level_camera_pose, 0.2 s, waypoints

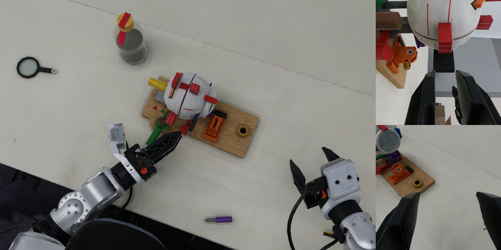R 212 800 151, -33 43 84, 93 1 37, 57. L -22 839 198, 79 0 61, 1 -100 -2, 19. Camera 941, 0 97 26, 100 0 0
R553700288467543584593501537057 L494710300579500561501400498019

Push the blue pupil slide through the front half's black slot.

L494709297579507561507400503001
